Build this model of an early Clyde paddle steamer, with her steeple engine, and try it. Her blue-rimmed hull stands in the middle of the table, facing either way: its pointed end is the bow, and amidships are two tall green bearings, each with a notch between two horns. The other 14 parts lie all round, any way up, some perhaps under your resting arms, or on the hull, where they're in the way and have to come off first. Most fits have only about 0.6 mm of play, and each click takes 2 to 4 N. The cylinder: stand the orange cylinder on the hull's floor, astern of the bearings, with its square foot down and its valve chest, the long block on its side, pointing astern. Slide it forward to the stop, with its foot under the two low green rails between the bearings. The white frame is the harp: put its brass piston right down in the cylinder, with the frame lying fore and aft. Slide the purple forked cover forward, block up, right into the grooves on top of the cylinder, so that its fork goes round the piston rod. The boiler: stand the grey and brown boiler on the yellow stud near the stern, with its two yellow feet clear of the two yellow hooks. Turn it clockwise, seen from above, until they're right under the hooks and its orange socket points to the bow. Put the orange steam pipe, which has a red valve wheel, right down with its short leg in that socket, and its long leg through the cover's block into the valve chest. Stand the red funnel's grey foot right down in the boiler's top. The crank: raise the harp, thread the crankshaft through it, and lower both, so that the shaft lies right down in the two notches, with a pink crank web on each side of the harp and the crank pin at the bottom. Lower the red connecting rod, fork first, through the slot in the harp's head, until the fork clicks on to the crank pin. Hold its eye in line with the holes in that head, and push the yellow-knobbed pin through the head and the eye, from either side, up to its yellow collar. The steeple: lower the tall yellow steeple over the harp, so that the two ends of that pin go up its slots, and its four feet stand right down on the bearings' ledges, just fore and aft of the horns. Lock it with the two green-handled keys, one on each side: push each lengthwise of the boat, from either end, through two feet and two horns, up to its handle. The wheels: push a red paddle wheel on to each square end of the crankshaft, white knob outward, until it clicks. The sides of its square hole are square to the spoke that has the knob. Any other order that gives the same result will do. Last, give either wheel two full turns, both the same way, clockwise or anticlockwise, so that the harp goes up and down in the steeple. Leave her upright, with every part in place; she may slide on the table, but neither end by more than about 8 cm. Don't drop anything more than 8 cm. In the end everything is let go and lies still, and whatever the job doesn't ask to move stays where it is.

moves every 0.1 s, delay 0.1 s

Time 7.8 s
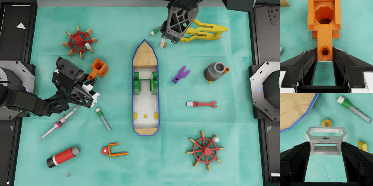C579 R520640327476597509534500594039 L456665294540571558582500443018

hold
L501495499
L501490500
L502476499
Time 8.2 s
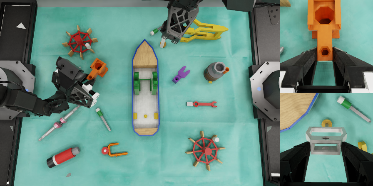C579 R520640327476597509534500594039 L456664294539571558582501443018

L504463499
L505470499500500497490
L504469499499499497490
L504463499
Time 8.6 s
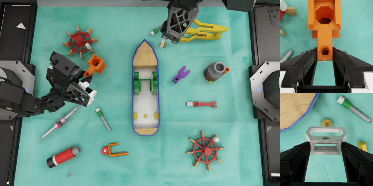C579 R520640327476597509534500594039 L455654294539571559582502443018

L505460498
L506459497499499497490
L507457497
L508463496
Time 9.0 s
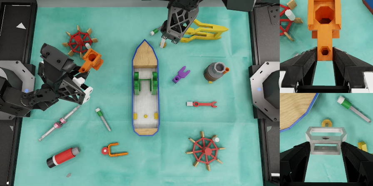C579 R520640327476597509534500594039 L456641294539571559583502444018

L515471491500496498490
L522477485500493498490
L530484478500492498490
L535491474500490499490
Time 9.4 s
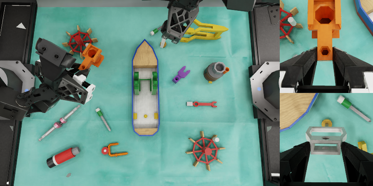C579 R520640327477597508534500594039 L461633291534571562587501451018

L537495472500489499490
L538496472500489498490
L538496472500489498490
L537496472500489498490
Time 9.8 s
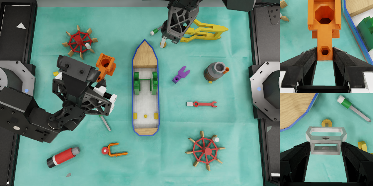C579 R520640327477597508534500594039 L473633282523571566594502465018

L537495472500489498490
L537494471500489497490
L537494472500488497490
L537494472500488497490
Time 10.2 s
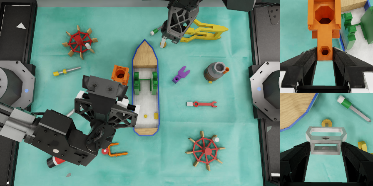C579 R520640327477597508534500594039 L484634274513571569598502480018

L536494472500489498490
L536492472500489497490
L533494474500490497490
L530496475499491497490
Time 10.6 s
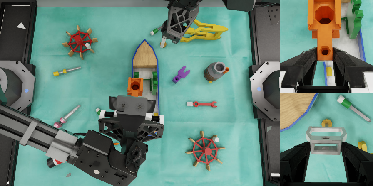C579 R520640327477597508534500594039 L496634265502571571600502495018

L522505481499493497490
L515514486500496497490
L509522491500498497490
L505527494500500497490
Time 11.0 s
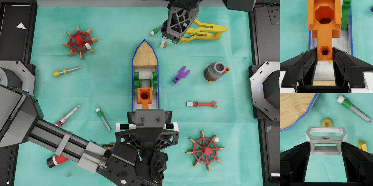C579 R520640327477597508534500594039 L501641261496571571600503502018

L504527495499501496490
L502526496500501497490
L502516497
L501512497
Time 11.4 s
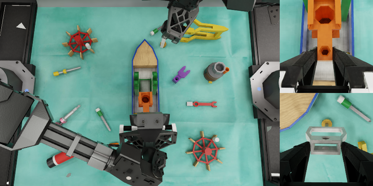C579 R520640327477597508534500594039 L502653261497571571600502503018

L502509496
L502508496
L502503496
L501501496
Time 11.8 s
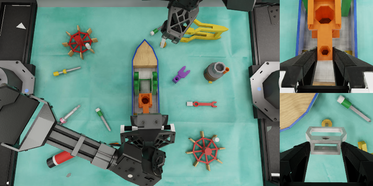C579 R520640327477597508534500594039 L502658261497571571600502503018

L502501496
L502501496
L502501496
L502499496
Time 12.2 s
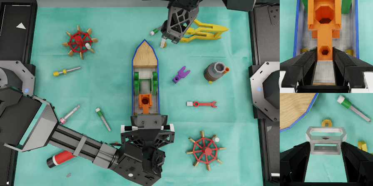C579 R520640327477597508534500594039 L502660261497571571600502503018

L502499496
L501499496
L502497496
L502495496
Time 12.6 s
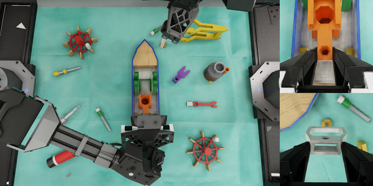C579 R520640327477597508534500594039 L502663261497571571600502503018

L502494496
L502493496
L502493496
L502493496
L502493497
L502493497
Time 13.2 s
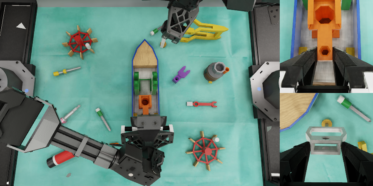C579 R520640327477597508534500594039 L502663260497571571600501502018

L501494498
L502494500
L501494500
L501495500
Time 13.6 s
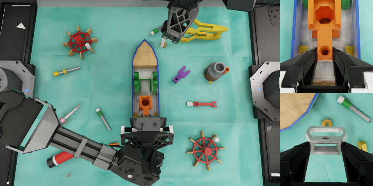C579 R520640327477597508534500594039 L502662260498571571600500502018

L500498500
hold
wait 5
L500502500499501500490
L500503501
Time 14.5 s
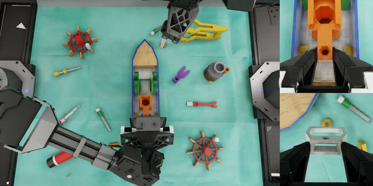C579 R520640327477597508534500594039 L502662260499571571600500501018

L500504501498501500490
L500504502
L500504502
L500502502
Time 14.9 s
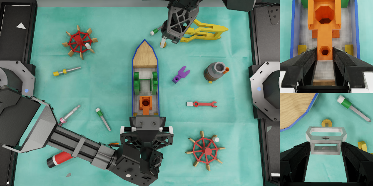C579 R520640327477597508534500594039 L502663260500572570600500500018

L499502502
L499501502
L500501502
L500501502
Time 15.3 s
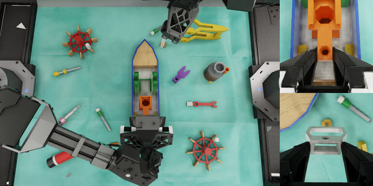C579 R520640327477597508534500594039 L502663260500572569600500500018

L500501502
L500501502
L500501502
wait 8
L500501501
L500501502
L500501505
L499501508
L500501511
L500500513
L500500515
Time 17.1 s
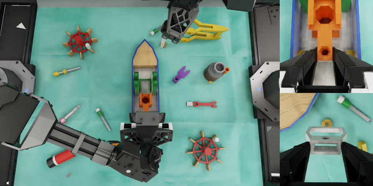C579 R520640327477597508534500594039 L502663263500572569600500501018

L500500516
L500500517
L500500518
L500500518
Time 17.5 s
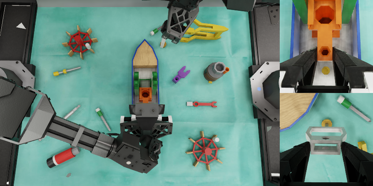C579 R520640327477597508534500594039 L502663269500572569600499501018

L500501515502501500490
L500500513
L500500510
L501500510
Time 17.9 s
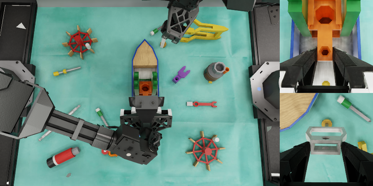C579 R520640327477597508534500594039 L502663272501572569600499500018

L501500512
L500500513
L500500513
L501500511
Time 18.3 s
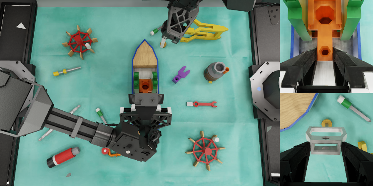C579 R520640327477597508534500594039 L502663274501572570600499500018

L500500507
L500500504
L501500503
L501500502
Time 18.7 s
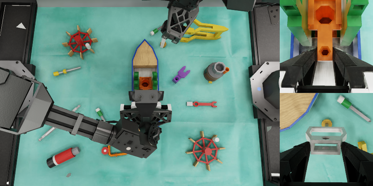C579 R520640327477597508534500594039 L502663276500572570600499501018

hold
hold
hold
L500500500501501501514
L500501499500500500511
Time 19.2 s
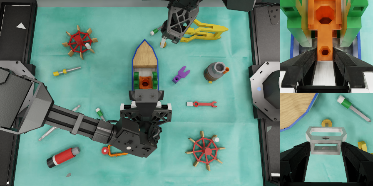C579 R520640327477597508534500594039 L502663277500571570600499500020

L499500498500500500508
L499501497
L499498494
L499494491
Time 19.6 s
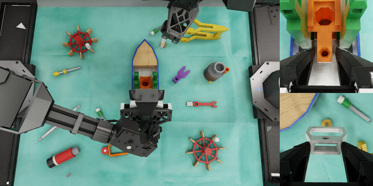C579 R520640327477597508534500594039 L502663277500571570600500500028

L499486483499501501500
L499477477
L494469473495503503516
L488464474492505506516
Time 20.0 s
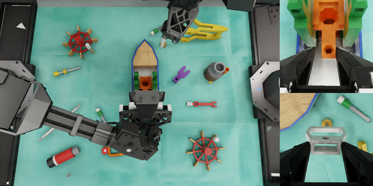C579 R520640327477597508534500594039 L500658274497571570600504500035

L479471479488507509509
L471480484486507512500
L464491486486508515500
L461496488486508516500
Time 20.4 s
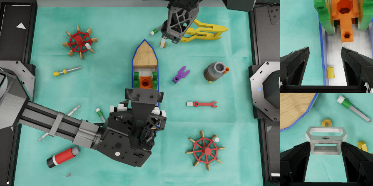C579 R520640327477597508534500594039 L491650269491580560598519490044

L460499488485508516500
L460499489485508516500
L460500491485507516500
L460500491486507516500
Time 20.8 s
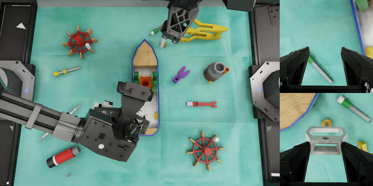C579 R520640327477597508534500594039 L477650267479586547590536474044

L460500491486506517500
L460500490486507517500
L460501491486507517500
L459501491486507517500
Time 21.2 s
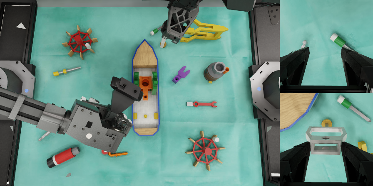C579 R520640327477597508534500594039 L465650265467587537579547460044

L473501493491503511500
L476503493492502510500
L476505494491503511500
L477504494492503511500
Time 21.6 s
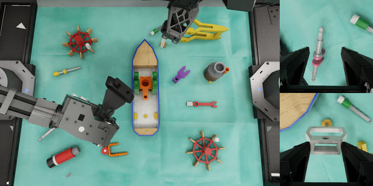C579 R520640327477597508534500594039 L455650264455585528567553448044

L481508494493502509500
L485510495495502507500
L488511495495501505500
L491510496496501505500
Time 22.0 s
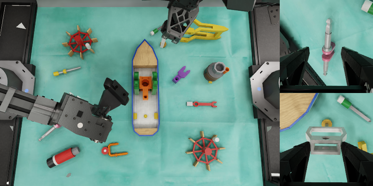C579 R520640327477597508534500594039 L450652263450583525561554442044

L492510496497501505500
L494509496498500504500
L494511497499499504500
L494512497499500504500
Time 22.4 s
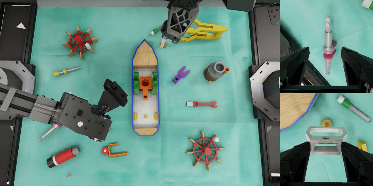C579 R520640327477597508534500594039 L448653263448582523558554439044

L493513497498500505500
L494511496499500504500
L495508497500499503500
L496506497
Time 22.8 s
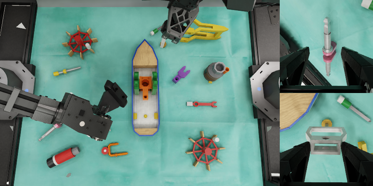C579 R520640327477597508534500594039 L448655263447582523556554438044

L497506497
L497506497
L497506497
L497504497
L498502498
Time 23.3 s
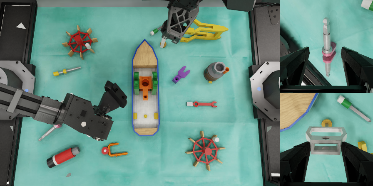C579 R520640327477597509534500594039 L447656262445581522556555438044

L499501499
hold
hold
hold
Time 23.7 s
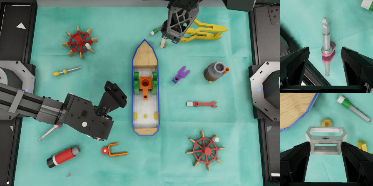C579 R520640327477597509534500594039 L447656262445580522556555438044

hold
L497503500499500500487
L495506501499500499487
L492511503499500499492
L491513504
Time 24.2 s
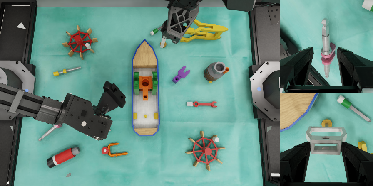C579 R520640327477597509534500594039 L445659263445581522556555438031

L491512503
L494508502
L495507503499500499500
L495507503
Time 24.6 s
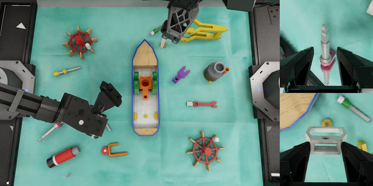C579 R520640327477597509534500594039 L443663263445581521557554438031

L496507503
L496506502
L496505502
L497505502
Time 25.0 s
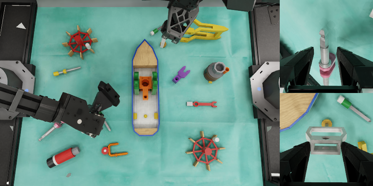C579 R520640327477597509534500594039 L441665264446582521557554438031

L497504502
L498503502
L499502502
hold
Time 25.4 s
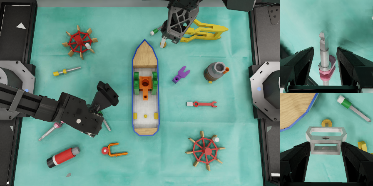C579 R520640327477597509534500594039 L440666264446582521557553438031

hold
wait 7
R500496500 L500500500500500500469
R500491500 L500500499500500500469
R499478499 L500500500500500500484
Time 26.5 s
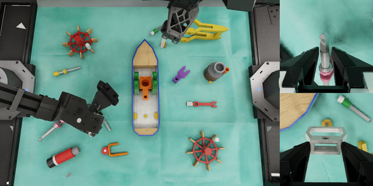C579 R520640327477597508534500594039 L440666264446582521557554438014

R498465499501499501490 L499500500500500500490
R498456499501497502490 L500500499500500500490
R498453498501496502490 L500500499500500500490
R498459498501495501490
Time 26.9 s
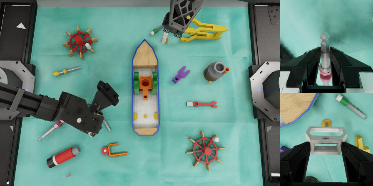C579 R520628327477597508532500595039 L440666264446582521557554438011

R498459497501495501490 L500496500
R498457495500495501490 L500493500
R498459495500495501490 L500491500
R495461490500494501490 L502484500500497499490
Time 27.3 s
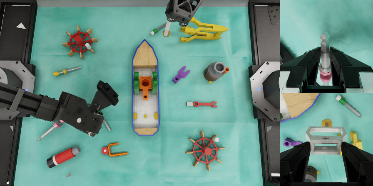C579 R520615327477597507527500596039 L440666265445581521556555438011

R493461486501493501490 L504477501500493498490
R489472476500493501490 L506477503499486498490
R487483469500493501490 L509480505499480497490
R484492465500494501490 L511484506500477497490
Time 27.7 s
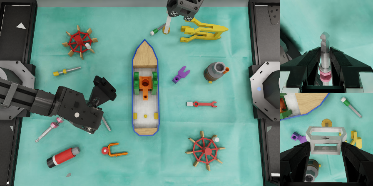C579 R517605320476597505520499598039 L440660266442580514564555446011

R483496462500495500490 L511486506500476497490
R483498463500495500490 L511487505500476497490
R483501463500495500490 L511486506500476497490
R482502464500495500490 L511486506500476497490
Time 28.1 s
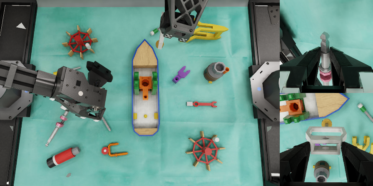C579 R512604307475597504513499599039 L441657269441581498577555467011

R481502463500495500490 L511486506499475497490
R482503465500495499490 L511486506499475497490
R484504466500495499490 L510487506500476497490
R487511473500495499490 L510487506500476498490
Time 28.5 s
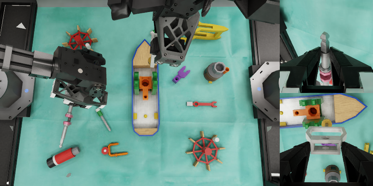C579 R506604295475597502507499600039 L444654271445581481584554492011

R489517479500495500490 L509487506500476498490
R492525487500496500490 L508488506500476498490
R495533491500496499490 L508488507500476498490
R497535494500497498490 L508488507500476498490
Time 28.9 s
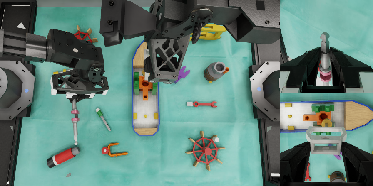C579 R503610290474596502502499600039 L446651273454582466583554517011

R498534495500497498490 L508489507500475498490
R499530496 L507488507500475498490
R500527496 L507488507500475498490
R501521497 L508488507500476498490
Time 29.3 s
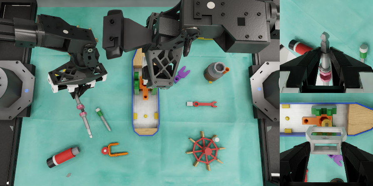C579 R503619289474597501501499600039 L448648276466583455574553541011

R501516497 L508489506500476498490
R501511497 L509489507499476498490
R501508497 L508489507499476499490
R501507497 L509489508500475499490
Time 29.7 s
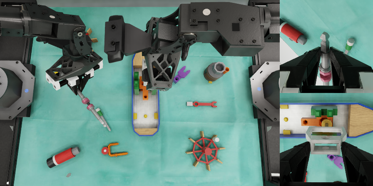C579 R503621289474597501501499600039 L451645279481583447560552561011

R501507497 L508489507500475499490
R501507497 L509488507500475498490
R501505498 L509489508500475498490
R500503499 L509489508500476498490
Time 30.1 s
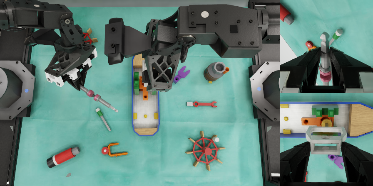C579 R503622288475597501500499600039 L453642281498583445539552576011

L509489508500476498490
L509489508500475498490
L509489509499475498490
L510490508499477498490
